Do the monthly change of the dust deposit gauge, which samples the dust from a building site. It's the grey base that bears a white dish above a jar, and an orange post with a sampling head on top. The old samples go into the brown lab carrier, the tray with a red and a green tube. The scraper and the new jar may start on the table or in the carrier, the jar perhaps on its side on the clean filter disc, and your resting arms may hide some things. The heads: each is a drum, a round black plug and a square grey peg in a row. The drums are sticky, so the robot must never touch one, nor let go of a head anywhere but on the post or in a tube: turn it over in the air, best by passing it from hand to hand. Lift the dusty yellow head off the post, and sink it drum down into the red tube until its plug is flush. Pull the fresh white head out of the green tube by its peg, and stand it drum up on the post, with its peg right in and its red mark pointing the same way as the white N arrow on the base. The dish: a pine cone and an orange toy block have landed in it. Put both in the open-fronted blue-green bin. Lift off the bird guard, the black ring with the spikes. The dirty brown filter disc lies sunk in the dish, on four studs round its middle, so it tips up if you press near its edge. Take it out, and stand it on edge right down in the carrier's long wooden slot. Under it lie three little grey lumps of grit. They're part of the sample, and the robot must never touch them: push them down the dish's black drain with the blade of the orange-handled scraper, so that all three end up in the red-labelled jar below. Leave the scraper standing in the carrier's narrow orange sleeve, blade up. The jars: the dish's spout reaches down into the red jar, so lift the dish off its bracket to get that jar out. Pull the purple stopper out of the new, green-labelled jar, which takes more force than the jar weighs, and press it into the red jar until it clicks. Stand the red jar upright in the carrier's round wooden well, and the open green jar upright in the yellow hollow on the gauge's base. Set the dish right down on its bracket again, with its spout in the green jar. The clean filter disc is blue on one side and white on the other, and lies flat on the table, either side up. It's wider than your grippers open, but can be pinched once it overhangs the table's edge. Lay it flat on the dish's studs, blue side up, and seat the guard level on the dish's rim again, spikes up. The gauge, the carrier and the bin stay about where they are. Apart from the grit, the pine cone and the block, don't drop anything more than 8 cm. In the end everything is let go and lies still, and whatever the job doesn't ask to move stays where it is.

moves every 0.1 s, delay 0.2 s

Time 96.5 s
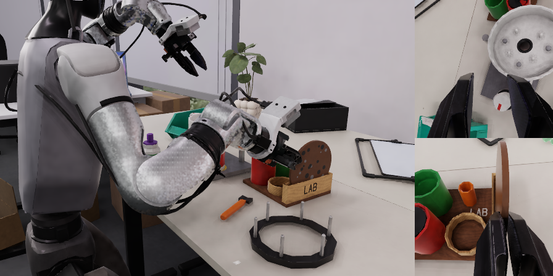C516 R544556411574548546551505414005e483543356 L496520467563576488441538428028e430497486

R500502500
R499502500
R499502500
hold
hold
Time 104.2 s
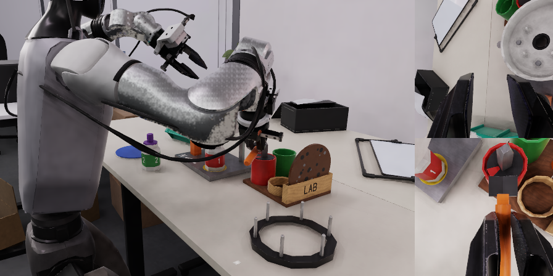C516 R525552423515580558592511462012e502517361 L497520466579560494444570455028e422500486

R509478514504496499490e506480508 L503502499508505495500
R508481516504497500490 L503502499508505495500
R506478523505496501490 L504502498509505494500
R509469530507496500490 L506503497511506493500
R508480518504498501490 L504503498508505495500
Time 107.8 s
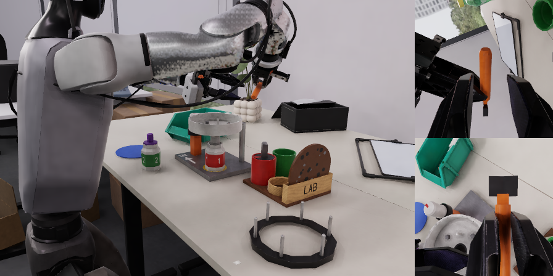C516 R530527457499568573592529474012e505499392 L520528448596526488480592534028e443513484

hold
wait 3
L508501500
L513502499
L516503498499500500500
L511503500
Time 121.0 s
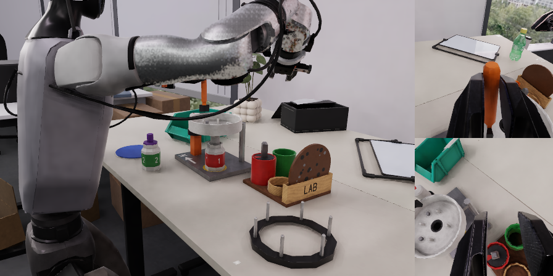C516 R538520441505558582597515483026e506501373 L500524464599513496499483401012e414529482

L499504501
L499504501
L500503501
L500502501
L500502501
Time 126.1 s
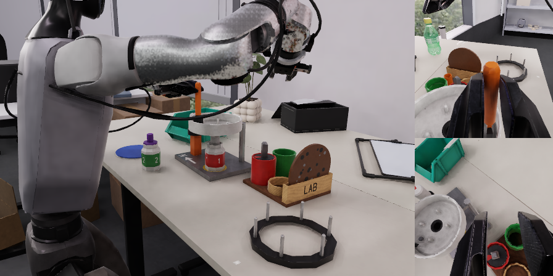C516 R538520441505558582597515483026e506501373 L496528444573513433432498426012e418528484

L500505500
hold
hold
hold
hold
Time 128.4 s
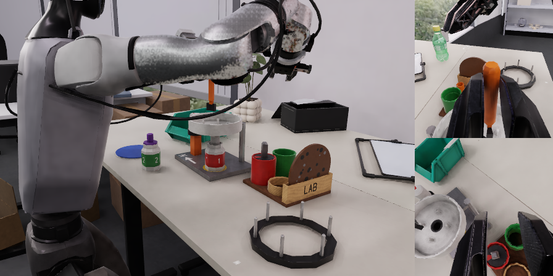C516 R538520441505558582597515483026e506501373 L503520449572514432432499427012e426525485

L500496500
L500496500
L500496500
L500497500
hold
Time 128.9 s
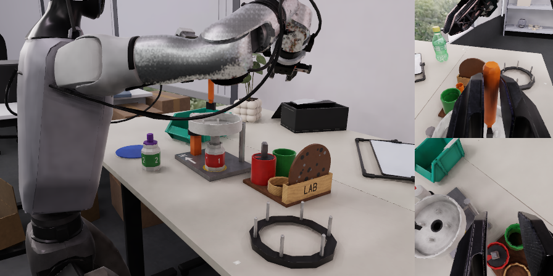C516 R538520441505558582597515483026e506501373 L503519449572513432432499427012e426524485

hold
hold
R486493497502493503500 L500499500508497497490
R473486495505486506500 L500498500514495493490
R464480493507482508500 L499498499520493490490
R460478494508480508500 L500498499520493489490
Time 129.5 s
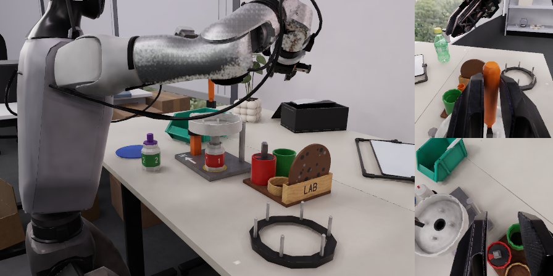C516 R535519439499556583598518488026e505500371 L503519449574516435434506425012e425523486

R459476494508480508500 L499499499520493489490
R459476494509479508500 L500499500520493489490
R459476494508479509500 L500499500520493488490
R459476494509479509500 L500499500520494488490
R460476493508480509500 L499500499519495487490
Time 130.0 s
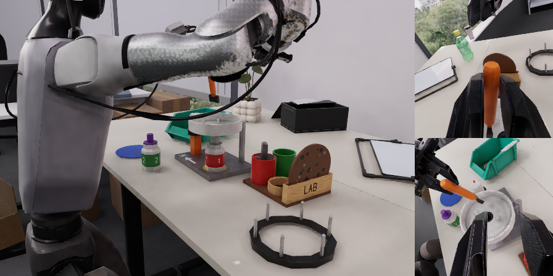C516 R518510437469545584593530519026e504499368 L503517449583520448445538426012e423521486

R462477492508481508500 L499501499518495488490
R473484494506487506500 L500502499513497491490
R485490497504493503500 L500501500513497490490
R494496499502497501500 L500501500514497488490
R498498500 L499501499517497485490
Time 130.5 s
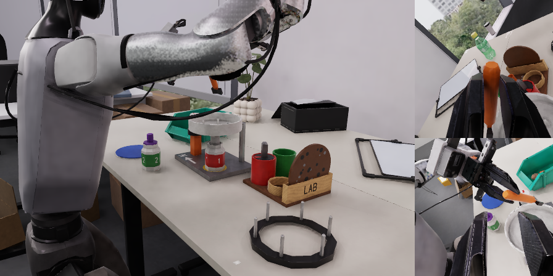C516 R505502435447533578584535542026e504498367 L503516449590515459460565436012e421520486

R498498500 L499500498517498484490
L498500498517499483490
L498500498517500483490
L498500498517500483490
L498500498517500483490
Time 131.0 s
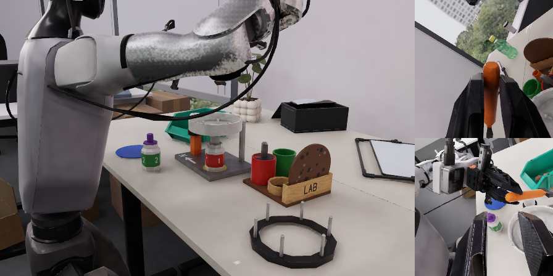C516 R505502434446533577583535543026e504498367 L502514448593501463480586453012e420521486

L498501498516501483490
L497502497516502483490
L497502497515503482490
L497503496515504482490e500511497
L497503496515504483490
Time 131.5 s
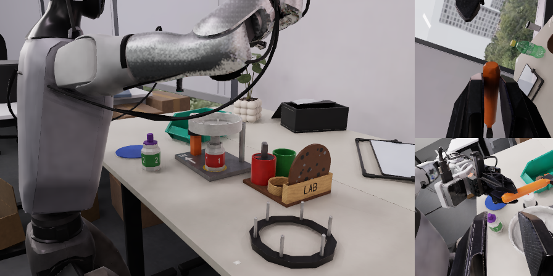C516 R505502435446533577583535543026e504498367 L501512448591486461502596472012e419523485

L497503496516504483490
L497502497516505483490
L497504496515506483490
L497504496515507484490
L496505495515507484490
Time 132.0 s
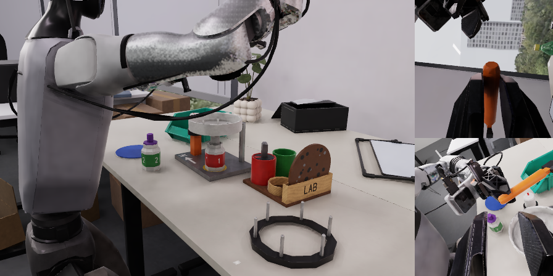C516 R505502435446533577583535543026e504498367 L501511447582472451528596492012e420525485

L496505495516507485490
L496506496516507485490
L497506496516507486490
L497507496516507486490
L497507497516508487490
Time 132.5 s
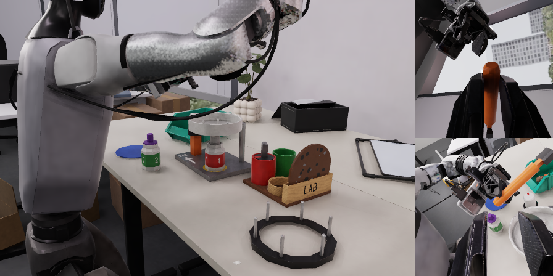C516 R505502435446533577583535543026e504498367 L499510445568465435552585508012e424525485

L497507497517508488490
L497508497518508489490
L496509497518508489490
L497509498519508490490
L497509498519507491490
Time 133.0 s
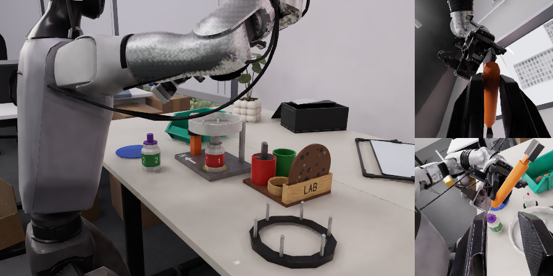C516 R505502435446533577583535543026e504498367 L497510444552470420570568520012e429523485

L498510498520507493490
L497510499521506494490
L498511500522505496490
L498511501523504497490
L499512501523503499490
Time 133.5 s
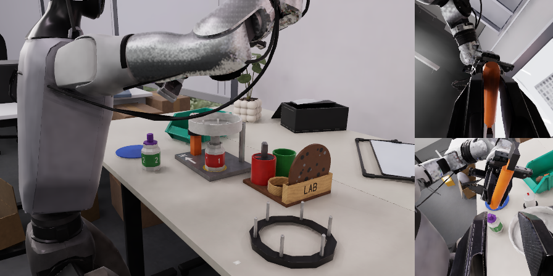C516 R505502435446533577583535543026e504498367 L496511443540490409581550530012e433518486

L499512502523502501490
L499513503523500502490
L498513502524500503490
L499511502516500503490
L500509502508499503490
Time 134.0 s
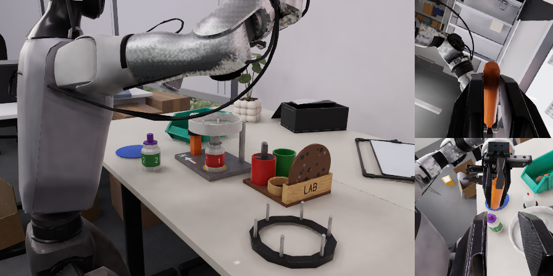C516 R505502435446533577583535543026e504498367 L494513443536520409584536541012e434511486

L501507502502499502490
L501504501
L502504502
L501504501
L501503501
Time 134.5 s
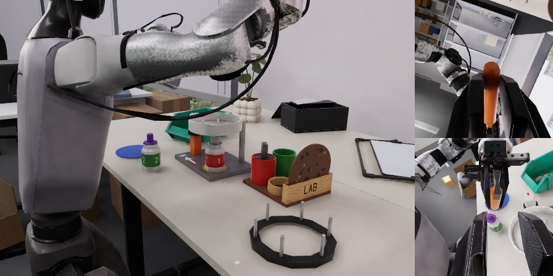C516 R505502435446533577583535543026e504498367 L494515443536526410583534543012e434509486

L501502500
hold
hold
hold
hold
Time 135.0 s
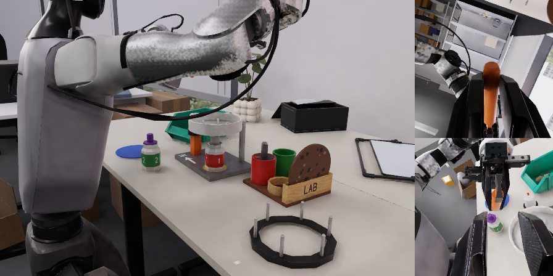C516 R505502435446533577583535543026e504499367 L494515443536527411583535544012e435509486

R495504507
R490506513
R487507516
R491505510
R493504508
R494504507
R494504508
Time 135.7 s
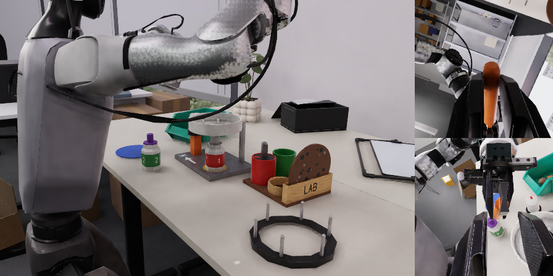C516 R501504439446533577583535543026e505500369 L494515443536527411583535544012e435509486

R495504507
R495504506
R495504506
R495503506
R497502505499500500500
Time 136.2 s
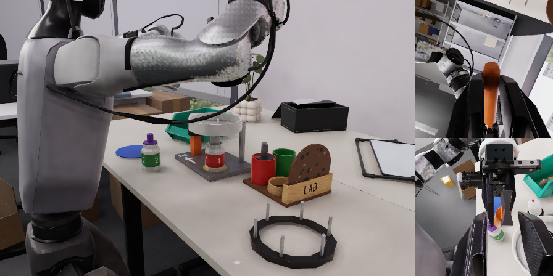C516 R498505443446533577583535544026e505501370 L494515443536527411583535544012e435509486

R499502502
hold
R501502500499501500473
R501502500499501500473
R500501500499500500485
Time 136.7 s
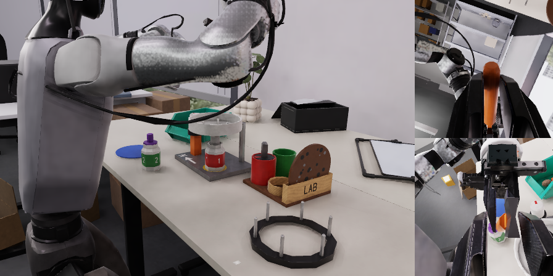C516 R497506444446533577583535544015e505501371 L494515443535527410583535543012e435509486

R500501500500500501488
R500501500500500501488
R499501500500500500488
hold
hold
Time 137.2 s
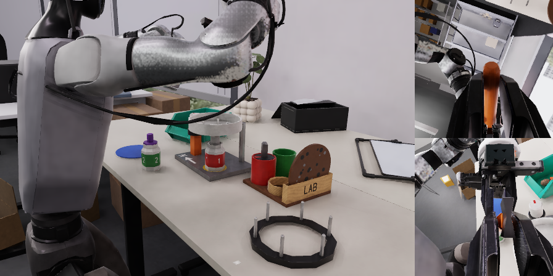C516 R497506444446533577583535543013e505501371 L494516443535527410583535543012e435509486

hold
hold
L500500501500500500516
L500500501500500500516
L499499500500500500513
hold
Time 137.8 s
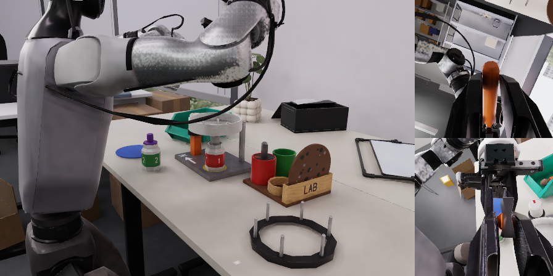C516 R497506444446534577583535543013e505501370 L495516443536527411583535544025e434509486

hold
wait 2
L494496513
L489492527
L491493526
R515494502499505498490 L497499515502498501500
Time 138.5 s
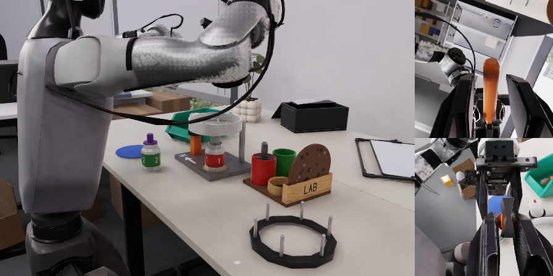C516 R497506444446534577583535543013e505501371 L492514447535527411583535543027e433508487

R529489505498511497490 L501505505504497503500
R539488506496515495490 L502508503506495504500e496488499
R542491506495517496490 L504512502509493506500e497487499
R544492506494518496490 L505515501509492507500
R540495505495516497490 L505517499508493508500
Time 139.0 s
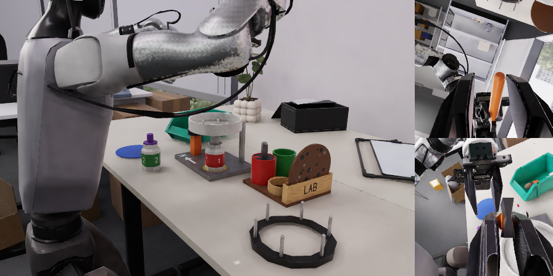C516 R507500446457537583589532532012e505496374 L492514452541535416579532552027e431505487

R541497504494518497490 L506517500510491509540
R544498504493521497490 L507518500512490510540
R532499502494516497490 L504514499508493508535
R532503501494518498490 L504516499509492508516
R534505501494520498490 L506518500511491509506e507491497
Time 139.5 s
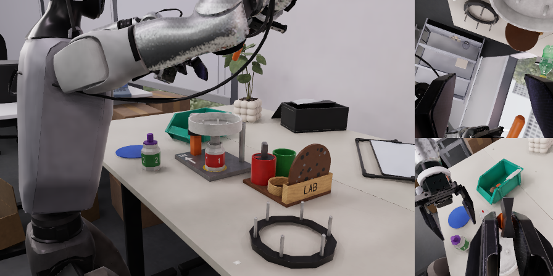C516 R522496449480543588596529508012e504490380 L495521452545553428569531566069e432501486

R537506502493524498490 L507520500514489511500e511490496
R537508500493525499490 L506523500514488512500
R534510499493525499490 L505525501513487512500
R531510498493524499490 L506523501514488512500
R526512498493523500490 L506522501514488512500
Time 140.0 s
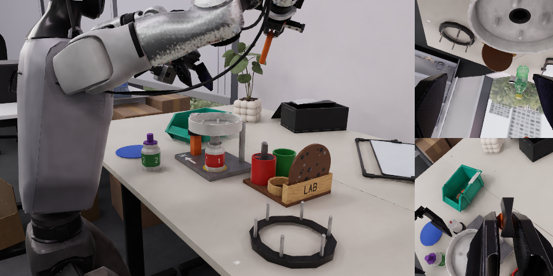C516 R537499449510551585593526474012e503489385 L498528452548571448554523581074e437498484

R525515496493523500490 L506521502515488512500
R522518495493523501490 L505522503514487512500
R520521494492522501490 L505522502514487512500
R517523493492522501490 L505522502514486512500
R516526491492522500490 L505521502514487511500
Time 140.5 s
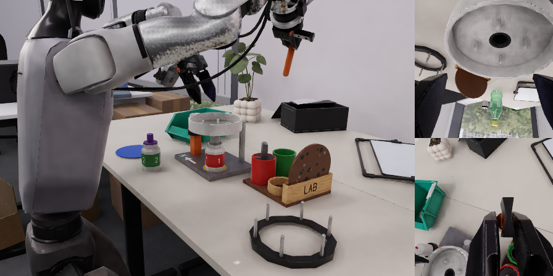C516 R548507448536560571578523441012e504492388 L502536452543587475537509593074e446496481

R513528490492521500490 L503515502509490508500
R511526491493521499490 L501510503504494505500
R509527489493520498490 L500504503501497502500
R507529487494519498490 L500502501
R505519490496514497490
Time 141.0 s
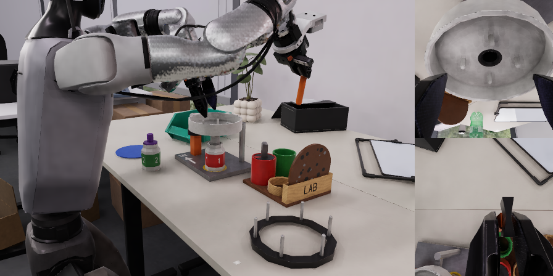C516 R554523442554570547553515417012e506503390 L503541453537593491526499597074e451494476

R502519490496512497490e497529505
R501523488495511496490e495533505
R503528484494512496490
R506514484495510494490
R503511490496507494490
